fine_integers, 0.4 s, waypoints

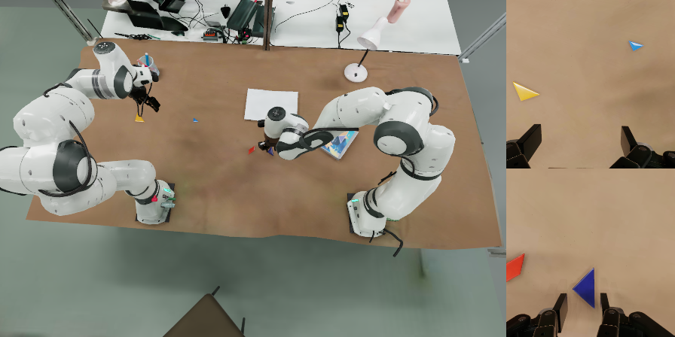R 265 -45 41, 0 0 -100, 24 -97 0, 39. L 370 543 228, 0 0 -100, -37 -93 0, 88. Camera -209 18 1172, 31 2 -95, 6 -100 0
26526,-4549,4053,31191,3735,-18,3911,36964,54304,22838,-30833,5964,-19,8780

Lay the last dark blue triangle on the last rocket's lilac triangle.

26955,-4252,1333,31187,3723,-9,3926,36947,54289,22825,-30834,5945,-24,8778
